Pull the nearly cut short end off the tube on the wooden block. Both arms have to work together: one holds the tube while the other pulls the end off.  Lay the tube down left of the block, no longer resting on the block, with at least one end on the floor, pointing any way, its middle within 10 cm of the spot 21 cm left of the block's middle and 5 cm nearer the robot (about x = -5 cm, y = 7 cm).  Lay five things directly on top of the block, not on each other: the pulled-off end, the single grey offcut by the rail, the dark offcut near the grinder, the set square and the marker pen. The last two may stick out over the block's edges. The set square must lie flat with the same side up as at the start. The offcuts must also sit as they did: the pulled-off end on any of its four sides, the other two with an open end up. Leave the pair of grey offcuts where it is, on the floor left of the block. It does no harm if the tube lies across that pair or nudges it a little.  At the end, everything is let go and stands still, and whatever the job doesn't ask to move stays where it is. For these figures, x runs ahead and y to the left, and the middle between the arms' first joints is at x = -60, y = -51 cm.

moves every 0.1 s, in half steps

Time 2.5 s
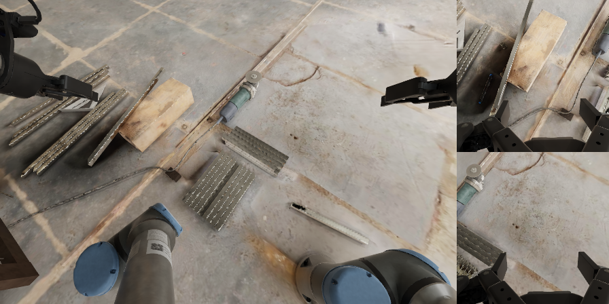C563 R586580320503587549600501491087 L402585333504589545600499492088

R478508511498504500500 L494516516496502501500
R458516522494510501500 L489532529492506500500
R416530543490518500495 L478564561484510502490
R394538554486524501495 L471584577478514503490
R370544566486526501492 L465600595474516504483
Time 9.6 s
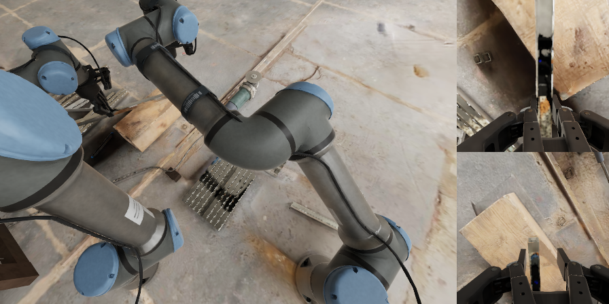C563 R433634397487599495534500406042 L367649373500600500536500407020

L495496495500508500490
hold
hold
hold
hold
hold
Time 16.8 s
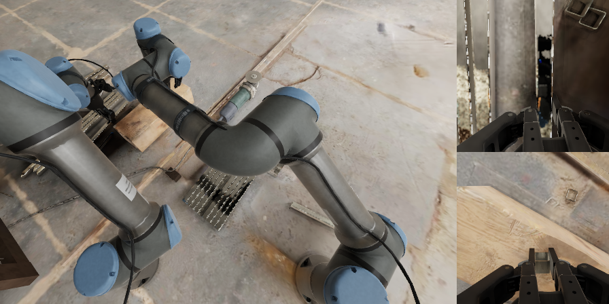C563 R421656396486599501492500400019 L345681388500600500591500459020

R500500500500500500518 L500500500500500500517
R500500500500500500517 L500500500500500500517
R500500500500500500517 L500500500500500500517
R500500500500500500509 L500500500500500500509
hold
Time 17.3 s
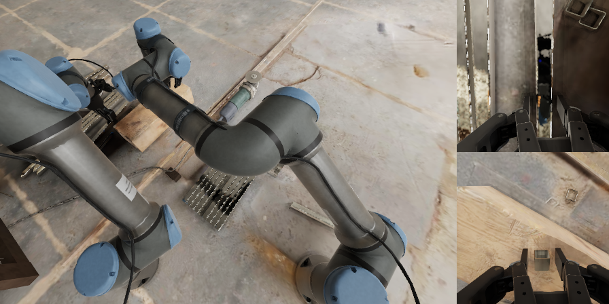C563 R421656396486599501492500400036 L345681388500600500591500459037

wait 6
R502482500 L500478500
R503462497 L500456500
R534456469500516502500 L499418478
R561458444501530504500 L498398455
R591480417501544504500 L495416409
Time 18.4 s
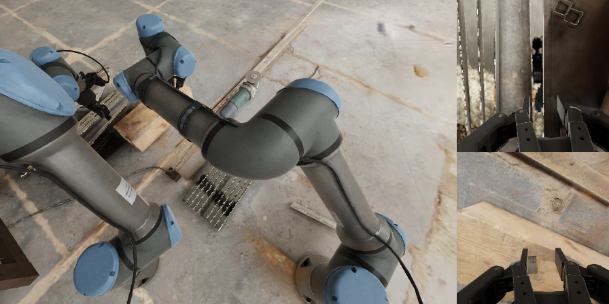C563 R428651389485599503481500402036 L346668383500600500591500459037

R593490414501546506500 L492446381
R574534429501538504500 L492470362500498500500
R545566454501526504500 L490472371
R512572483500512502500 L493480403
R502556493 L493484430
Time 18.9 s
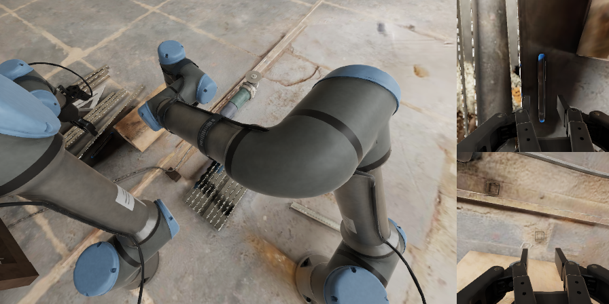C563 R440660377484599507459500409036 L344661357500600500592500460037

R495524503 L496490468
R498514500 L496494484
hold
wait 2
R496526501 L498516500
R491552504 L498536500
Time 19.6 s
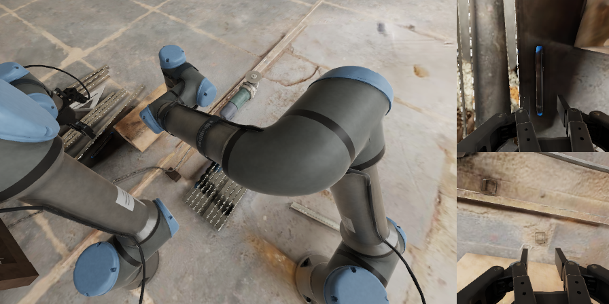C563 R439665378484598507459500409036 L344661354500600500592500460037

R487584505 L498570500
R485594506 L498590500500498500500
R488578503 L500590500
R493552504 L500576500
R498522500 L500550498
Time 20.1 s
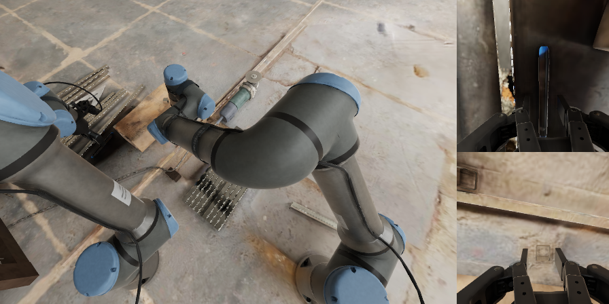C563 R436681379484598507459499409036 L343678354500600501592500460037

R500510500 L500534498
R500500500500500500463 L501516498
R500500500500500500463 L502508500
R500500500500500500465
R500500500500500500481
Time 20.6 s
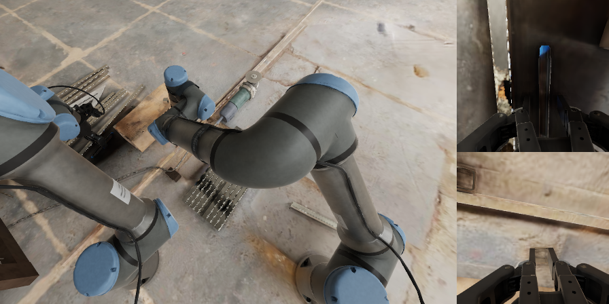C563 R436681379484598507459499409018 L343681354500600500592500460037

R500500500500500500481
R500500500500500500481
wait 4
L500500500500500500463
L500500500500500500463
L500500500500500500464
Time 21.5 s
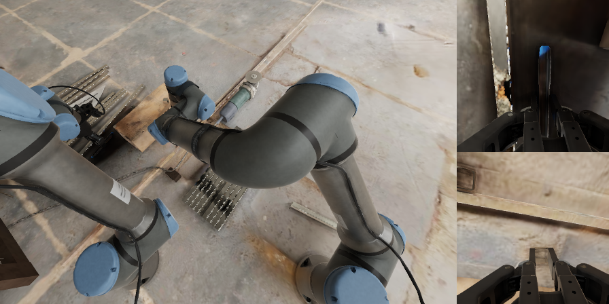C563 R436681379484598507459499409018 L343681354500600500592500461016

L500500500500500500480
L500500500500500500488
L500500500500500500488
L500500500500500500488
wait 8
R504478499 L500476500
R507456496 L500452500
R515408494 L498404500500490500490
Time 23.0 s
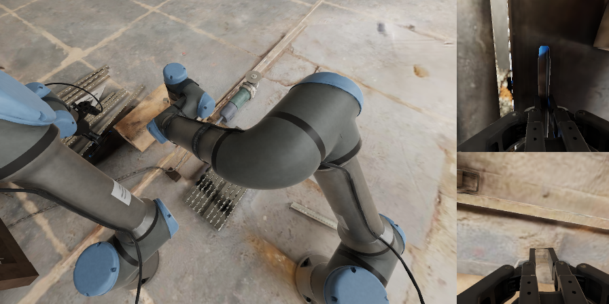C563 R437677378484599506459499409018 L344676354500600500592500461012

R519378493 L498374500500480500490
R513360511 L498372500500454502490
R503362528502502500490 L500392500500436502490
R472402572502506500490 L513422501500424500490
R451440604502510500490 L526434504500424500490
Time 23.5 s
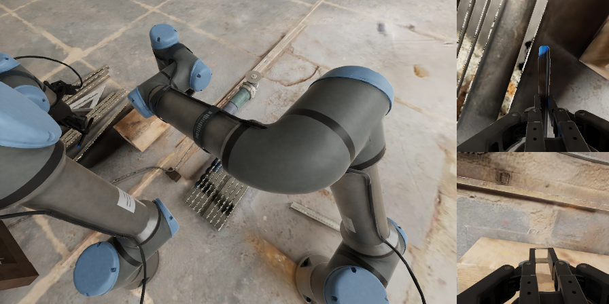C563 R436651385485599507457500410018 L345653354500600500600500501012

R436482628500512500490 L553462506500424500490
R438496628500512500490 L570480508500424502490
R458526590500508500490 L584496509500424500490
R476544555 L587498510500424500490
R496548517 L587498510500424500490
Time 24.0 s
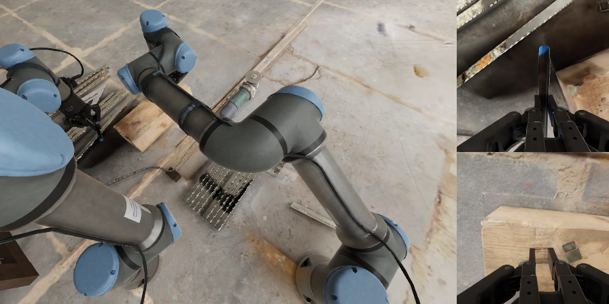C563 R425654405485599508452500412018 L361649356500600500582500558012

R498530511 L589498510500426500490
R503514503 L589498510500424500490
R502508501 L587498510500424502490
R502502501 L586500508500424502490
L584500509500428502490
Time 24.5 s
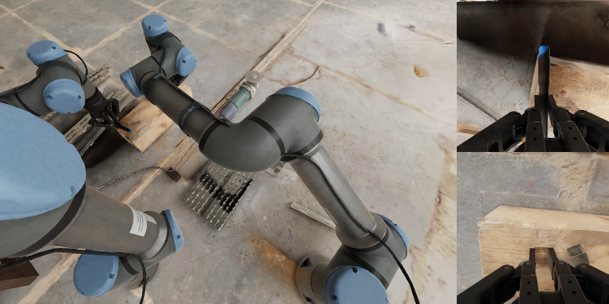C563 R425657406485599508452500412018 L381650359500600500535500594012

L561520506500448500490
L540540505500466500490
L515546501500486500490
L506534501500494500490
L500516500
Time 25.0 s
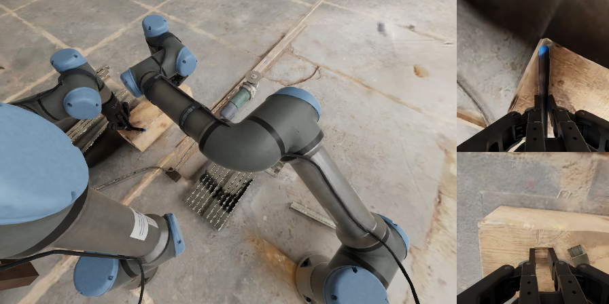C563 R425657406485599508452500412018 L388656360500600500515501599012

L500506500
hold
hold
R500500500500500500517 L500500498500500500517
R500500500500500500517 L500500498500500500517
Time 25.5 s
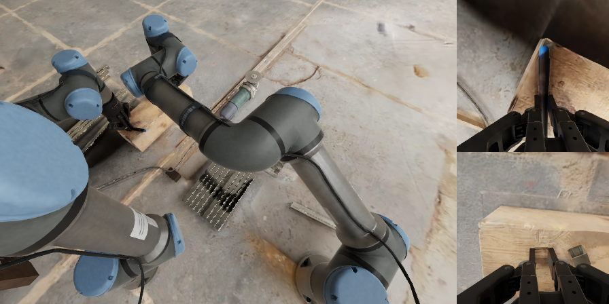C563 R425657406485599508452500412022 L388657360500600499516501599016

R500500500500500500517 L500500498500500500517
R500500500500500500509 L498500500500500500508
hold
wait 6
R506474499 L498476500
R511448495500502498500 L495452503
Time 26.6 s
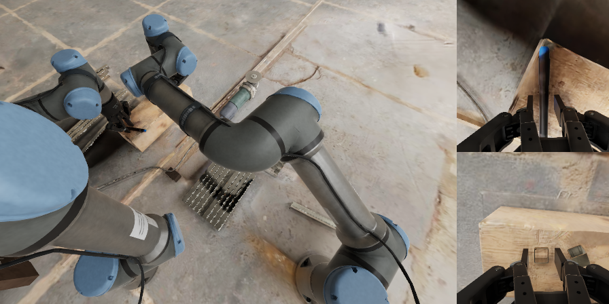C563 R426655406485599508452500412035 L387655360500600499516501599029

R561448471497508495500 L449450527502498500500
R607466450494514491500 L407466549502494500500
R646500430491516488500 L370488568500492500500
R645516435491516488500 L369496570500492500500
R635550437490516486500 L365508571500494500500
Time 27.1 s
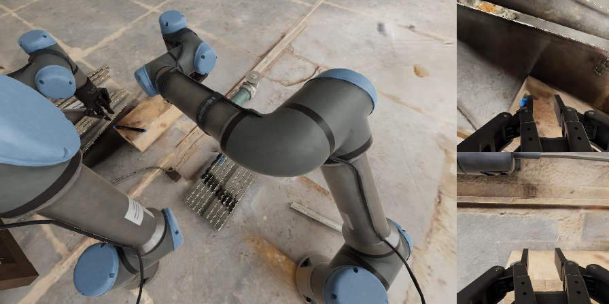C563 R451653394494600504443500418035 L365649372500600500511500599029

R626564441493516487500 L363514572500492500500
R592560455494512491500 L365522571500492500500
R568544467495510495500 L367526571500492500500
R530518487497504497500 L366528569500494500500
R513508495 L367528571500492500500
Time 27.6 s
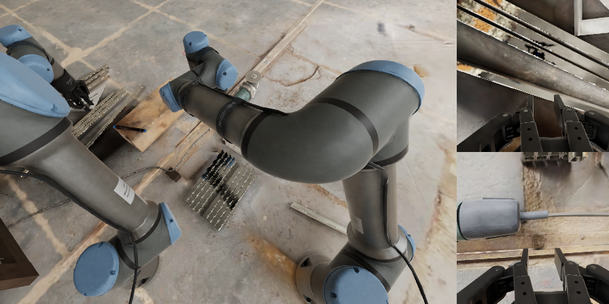C563 R468663386500600500437500422035 L334654388500600500505500600029

L367528571500492500500
L367528571498492500500
L371526570498494500500
L374528565500494500500
L405522549
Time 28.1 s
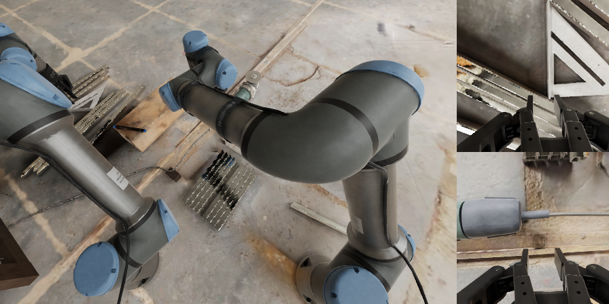C563 R468663386501600500437500422035 L305660404500600500500500600029

L432516535500496500500
L471508517
L485504508
hold
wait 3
R500526498 L500528498
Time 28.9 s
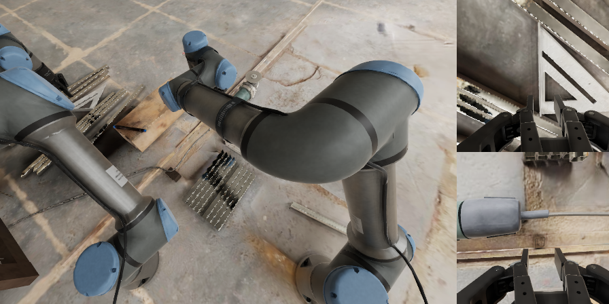C563 R468663386501600500437500422035 L299661407500600500499500600029

R499552496 L500552498
R499584496 L499580496
R499596496 L500588498
R501578498 L500572498
R501552498 L500548500
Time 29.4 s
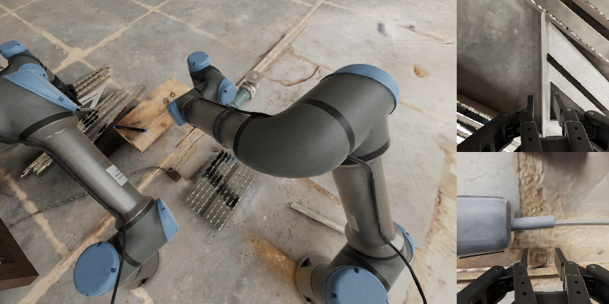C563 R468680386501600500437500422035 L299677407500600500499500600029

R502520500 L502520500
R502512500 L502512500
R500502500500502502464 L500502500500500500471
R500502500500502502464 L500500500500500500471
R502500500500502500466 L500500500500500500473
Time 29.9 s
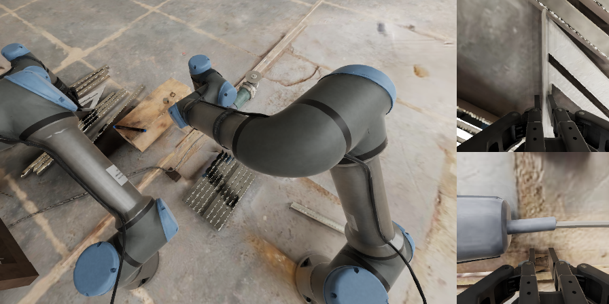C563 R467682385500600500437500422019 L299679406500600500499500600008

R502498501500500500481 L500500500500500500488
R502500501500500500481
R500500502500500500481
hold
hold
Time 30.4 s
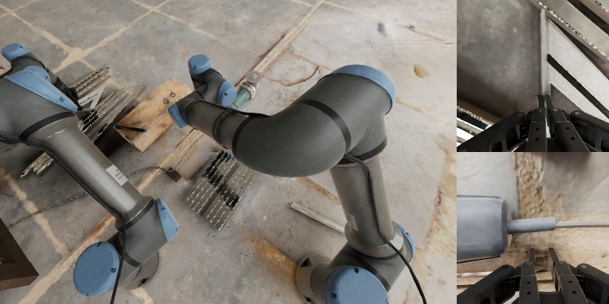C563 R468682385500600500437500422019 L299679406500600500499500600003

hold
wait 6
R500474500 L500476500
R500450500 L500452500
R488404511502502501490 L517410494
R476376522 L530382489
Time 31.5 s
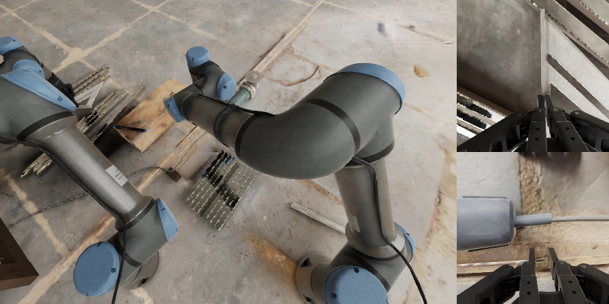C563 R467672386500600500436500423019 L300669406500600499498501600003

R442374549508504506490 L575392472500504500497
R415394568508506508490 L610418459500506500497
R393422585511508512490 L636440449500508500497
R389434588511508510490 L634440449502508500497
R386462591511506510490 L634444449502508500497
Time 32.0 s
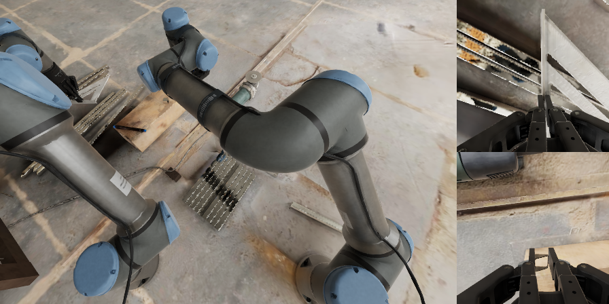C563 R447651403493600508432501426019 L325653396501600499503501600003

R385482593510506508490 L636446449502508500497
R415522568507506504490 L640460448500508502497
R446544540505504503490 L642472448500508502497
R482550510 L641486446500508502497
R489534505 L641490446502508500497
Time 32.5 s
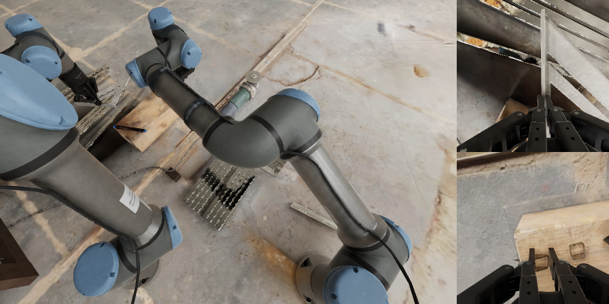C563 R434656415491599512430502429019 L356646384500600499509501600003

R497514497 L641496446500508500497
R496504499 L643496445500508500497
R496498499 L641498446500506502497
R496498499 L635500447502506501497
R497502497 L594522465
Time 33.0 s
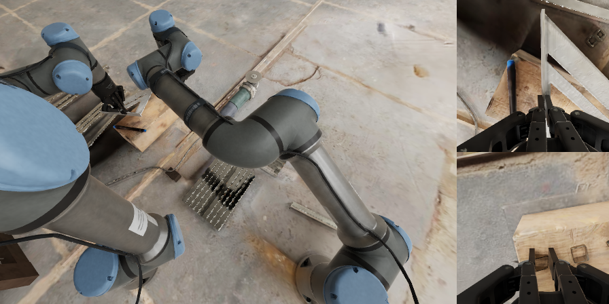C563 R433657415491599512430502429019 L387647372500600500514500599003

R497500497 L553542481
R497500497 L515546494
R497498497 L509534496
R497498497 L502514500
R497498497 L502506501
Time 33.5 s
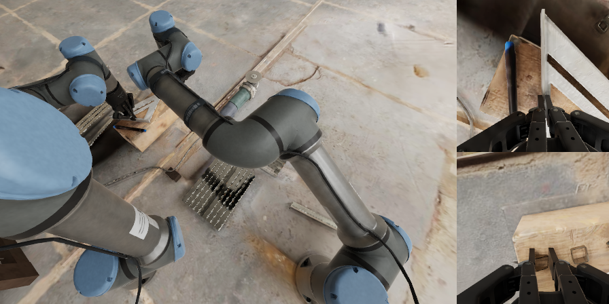C563 R433657415491599512430502429019 L391654370500600500515500599003

R498498499
R498498499
R498498499
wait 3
R498498500500500500517 L500500500500502500517
R498498500500500500517 L500500500500502500517
R500500500500500500517 L500500500500502500517
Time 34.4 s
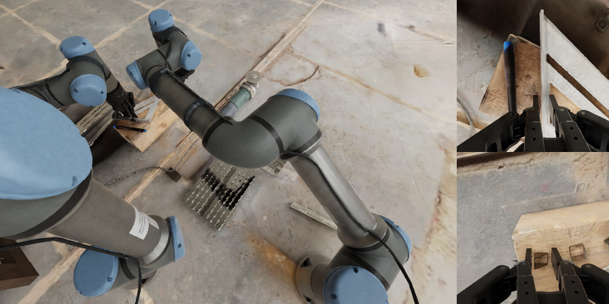C563 R433656415490599512430502429032 L391654370500600500515500599018

R500504498500500500509 L500500500500500500505
R500504500
hold
hold
hold
